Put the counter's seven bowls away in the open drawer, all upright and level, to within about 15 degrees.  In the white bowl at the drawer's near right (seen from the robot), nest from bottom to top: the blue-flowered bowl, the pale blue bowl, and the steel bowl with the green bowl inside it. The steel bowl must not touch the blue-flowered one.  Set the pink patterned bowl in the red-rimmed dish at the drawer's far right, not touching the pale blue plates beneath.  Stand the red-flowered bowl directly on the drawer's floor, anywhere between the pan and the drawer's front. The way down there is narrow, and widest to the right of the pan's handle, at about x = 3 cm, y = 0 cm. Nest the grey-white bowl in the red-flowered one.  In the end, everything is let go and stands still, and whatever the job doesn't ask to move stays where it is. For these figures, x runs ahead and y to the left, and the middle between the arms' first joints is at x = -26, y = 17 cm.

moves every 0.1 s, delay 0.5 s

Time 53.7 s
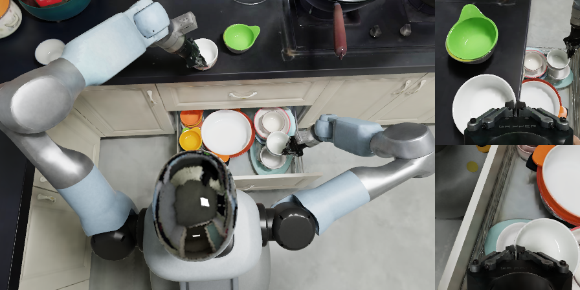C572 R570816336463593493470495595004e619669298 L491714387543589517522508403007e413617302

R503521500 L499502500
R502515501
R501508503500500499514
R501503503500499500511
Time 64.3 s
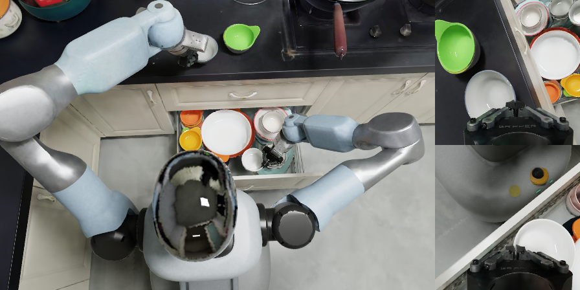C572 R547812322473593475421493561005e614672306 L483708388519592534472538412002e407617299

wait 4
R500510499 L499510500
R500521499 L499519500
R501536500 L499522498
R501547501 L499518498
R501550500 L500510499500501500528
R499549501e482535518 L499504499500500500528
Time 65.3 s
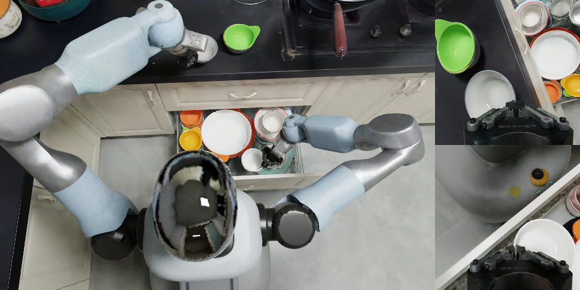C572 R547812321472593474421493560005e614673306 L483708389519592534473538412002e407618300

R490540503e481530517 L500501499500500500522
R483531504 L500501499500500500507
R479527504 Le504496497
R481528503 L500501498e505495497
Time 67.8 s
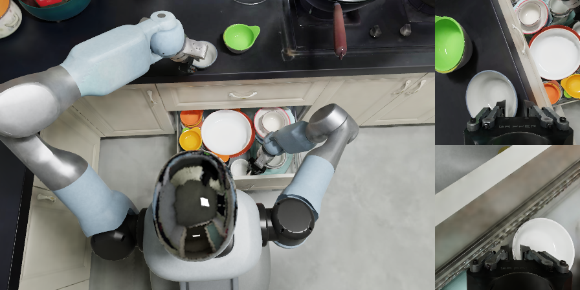C572 R537856322472593474420493560020e590701328 L482715388519592534473538412029e407618300

R503432506 L432481494
R499432509501500502500 L433483493e459519473
R493433513502500502500e525464469 L432486494e460523475
R489434516502500502500e521470469 L433487494
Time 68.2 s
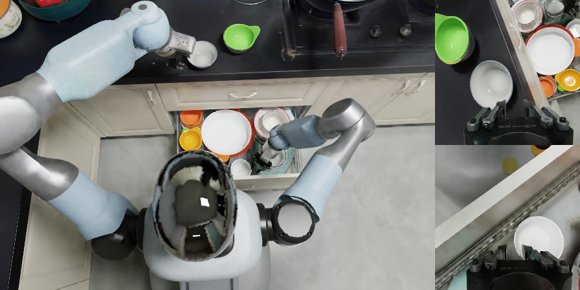C572 R543840325473593474420494560027e597688325 L473703384519592534472538412029e401616292

R480435521503500503500 L436491495
R478438524504499503500 L439494495
R477439525504499503500 L454497496
R477439525504500502500 L468498498
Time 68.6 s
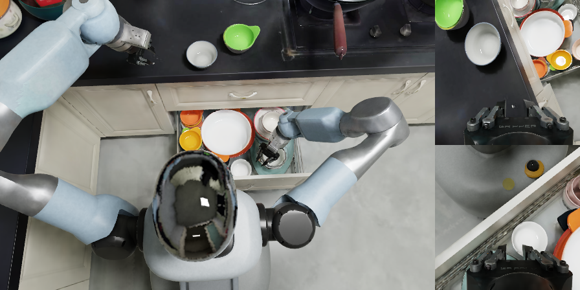C572 R545814328473593475421493561027e606669316 L446695382518592534472538412029e386620280

R477439526504500502500e501484490 L485499500
R478440526504499502500e500487492 L493499501
R478440527504500503500 L498499500
R478440528504500502500 Le505493498
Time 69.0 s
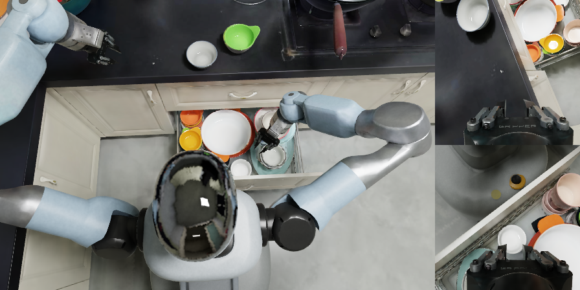C572 R539788336470593478421489561027e610658306 L421693380519592534472538412029e375627272

R479440528504500502500 Le507491497
R479439528504500502500 L498500500
R479440529504500502500e489486503
R478440529505500502500e487486504
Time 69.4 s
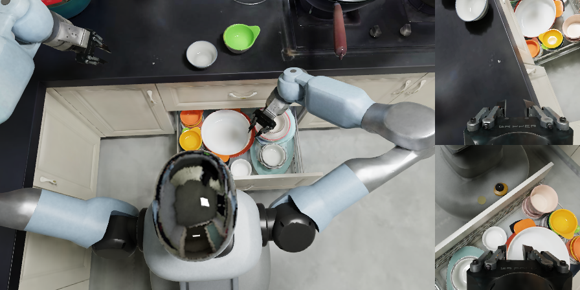C572 R530764346468593481422485560027e610650303 L416692380519592534472538412029e372629270

R476442532505501503500
R475443535505501503500 Le507492498
R474448541506501503500 Le508491498
R472453545507501504500
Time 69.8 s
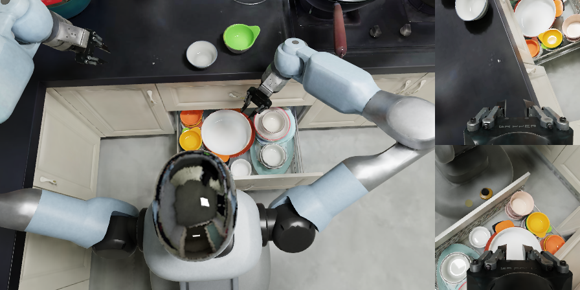C572 R522740356465593484422481560027e605642303 L415692380519592534473538412029e374627269

R473463546507501504500
R474472546507501505500
R480483536505501504500
R487491526504501503500 Le507493499
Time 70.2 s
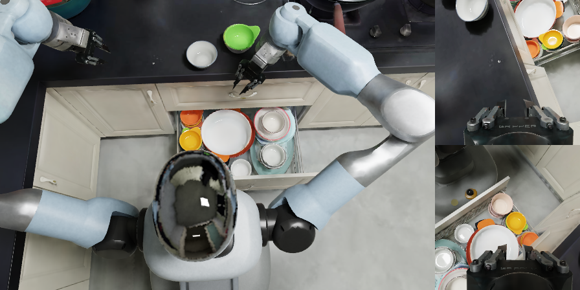C572 R513718368462592490423475559027e598636306 L416692380519592534473538412029e375626269

R494497513e491497503 Le506493499
R498499504e495496500
hold
hold
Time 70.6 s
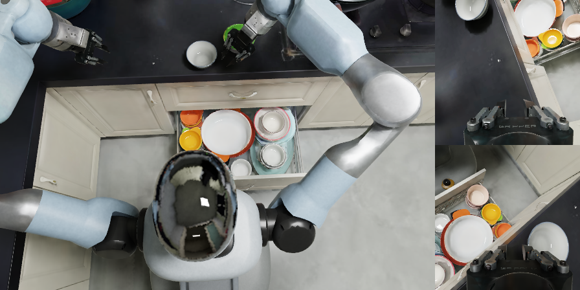C572 R503704386458591499425465556027e588633313 L415692380519592534473538412029e375625268

hold
hold
hold
hold
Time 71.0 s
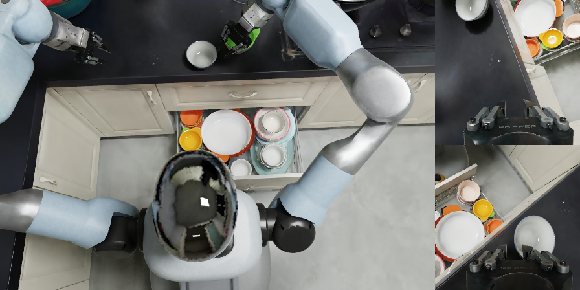C572 R500703391456590502426463556027e584632315 L415692380519592534473538412029e377624268

R495508500
R491517500
R488527498
R486531498
R487528498
R490524497
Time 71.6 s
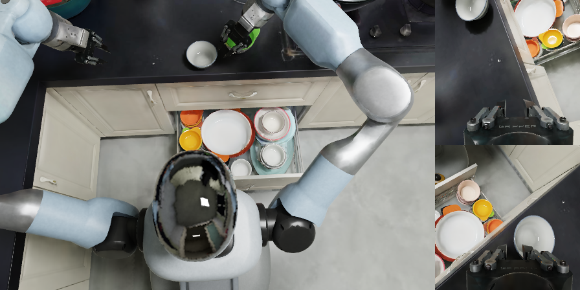C572 R500702391456590502426462556027e584632315 L415692380519592534473538412029e377624268

R496514498499500499473
R499507498499500499473
R501503500500500500483
R501503500
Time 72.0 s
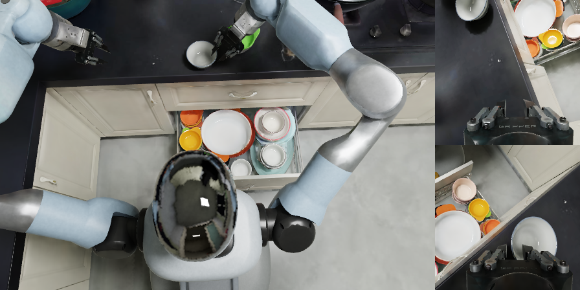C572 R495711392455589503426461556027e582634317 L415692380519592534473538412029e377624268

R501503499
R501502499
R501492499
R501481499
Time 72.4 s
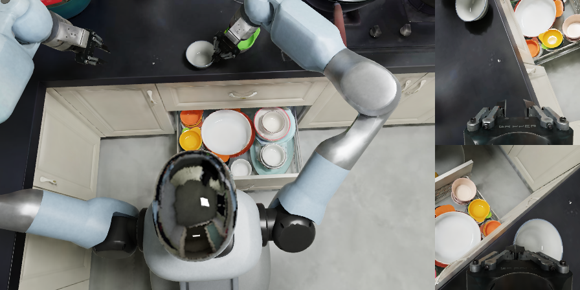C572 R493715392456590502426462556003e581635319 L415692380519592534473538412029e377624268

R499473501
R497470503
R498481503
R498491503
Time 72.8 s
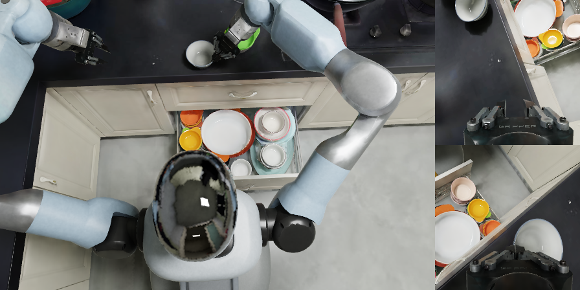C572 R493715391456590502426462556003e581635319 L415692380519592534473538412029e377624268

R498496501
R498497501
R498497501
R498497501
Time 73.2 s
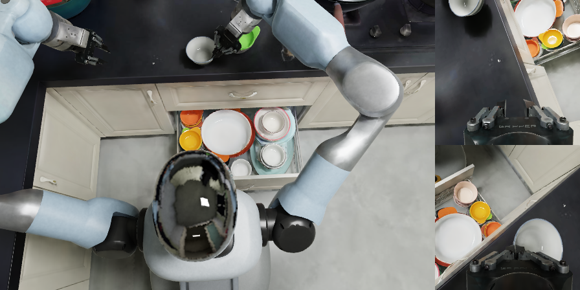C572 R493708391456590501426463556003e580633318 L415692380519592534473538412029e377624268

R499497501
R499497501
hold
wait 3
R502500489
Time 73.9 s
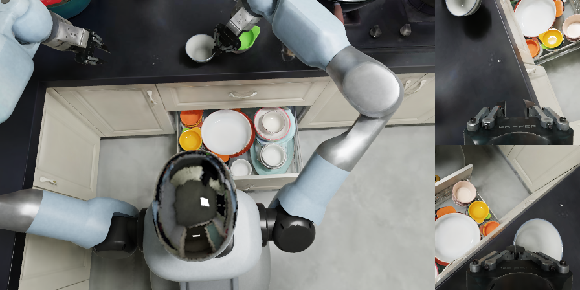C572 R493706391456590502426462556003e580632317 L415692380519592534473538412029e377624268

R503499479
R507499460
R509499446
R512503436499498499498
R514508433499497499498
R520523440
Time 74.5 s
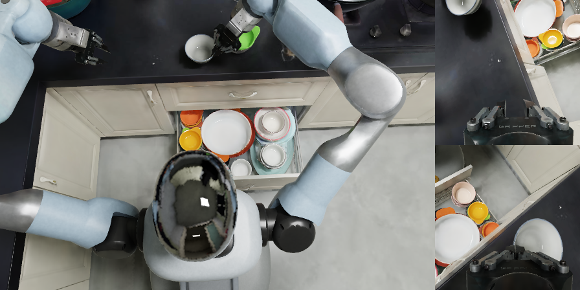C572 R493705389455589502426462556003e582632315 L415692380519592534473538412029e377624268

R524536447500497499498e541525477
R527552460499497499498e538534486
R525557470498497500498
R528562476498497500498
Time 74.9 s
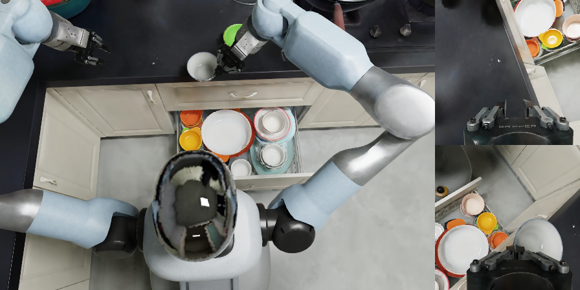C572 R496705369455589502426462555003e594630304 L415692380519592534473538412029e377624268

R528561478498497500498
R528561478498497500498
R528561479498498500498
R527561478498498500498e521539488
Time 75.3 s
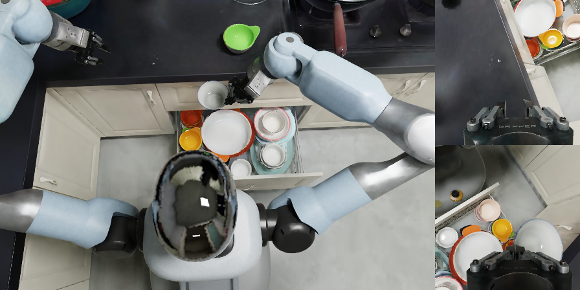C572 R505719352456590502424461552003e608639294 L415692380519592534473538412029e377624268

R527560478498498500498e518538487
R526559478498498500498
R527560478498498500498
R527560478498498500498
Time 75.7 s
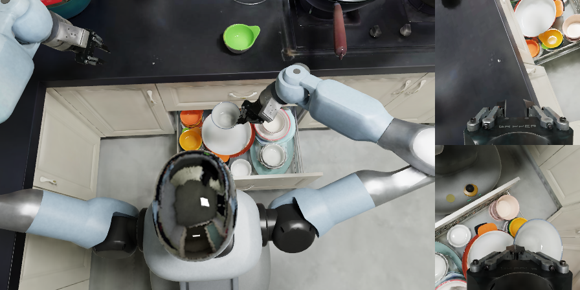C572 R517743345456590500422461549003e618652289 L415692380519592534473538412029e377624268

R528560479497498500498
R529560480498498500498
R530560480498498500498e504520496
R528556480e502517500
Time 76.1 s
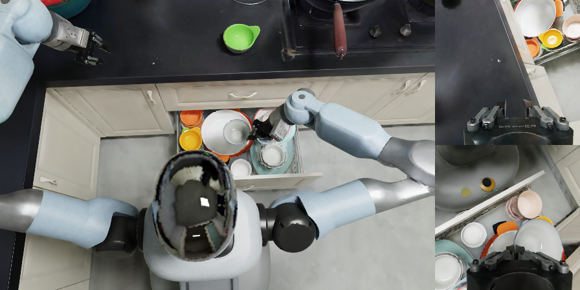C572 R528767338456590499420462546003e624665284 L415692380519592534473538412029e377624268

R526552483498499500498
R520539486
R515528489
R507514494
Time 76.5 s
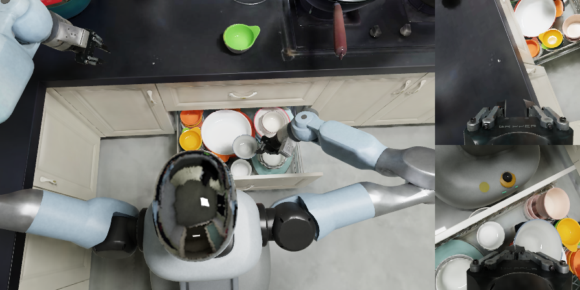C572 R538791331456590496418462543003e626672282 L415692380519592534473538412029e377624268

R504506496
R501501498
R500501498
R500501498
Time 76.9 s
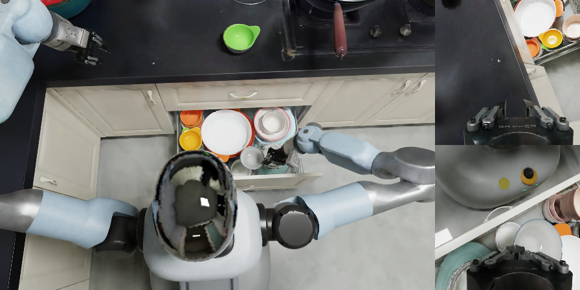C572 R547808325455589495418462542003e626677284 L415692380519592534473538412029e377624268

R501501498
R500501498
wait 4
R500509499
R500519499
R502533500
R503543500
R503548499
R502549499
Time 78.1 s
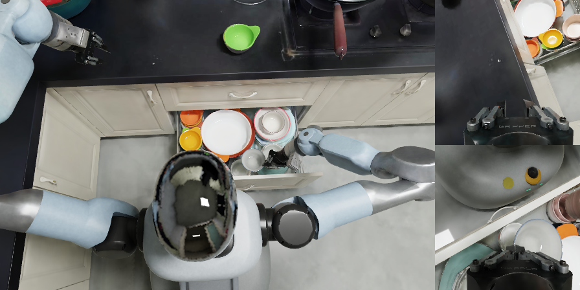C572 R548811324456589494418462542003e625678286 L415692380519592534473538412029e377624268

R494540501
R488532502
R481525503
R480524501
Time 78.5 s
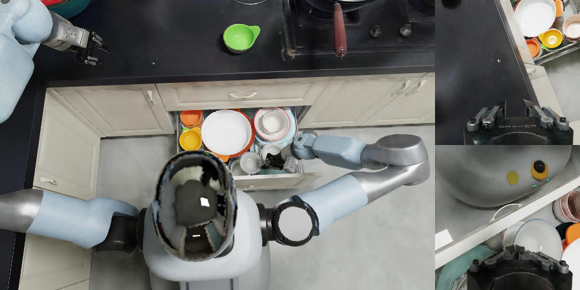C572 R547824324455589494418462542003e621682296 L415692380519592534473538412029e377624268

R486526501e474515526
R493528501e473515525
R503523501
R504517501
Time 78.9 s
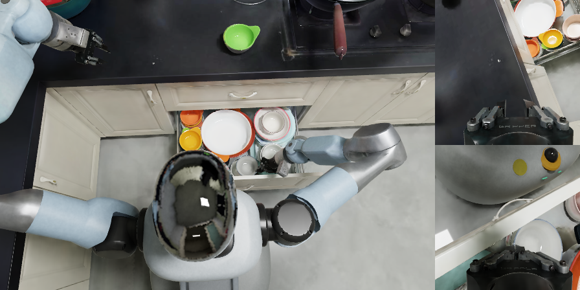C572 R543839324456589494418462542003e613691308 L415692380519592534473538412029e377624268

R501508503501500499514e487501511
R497501504501500499512e485495514
R498498504500499500509
R501499502
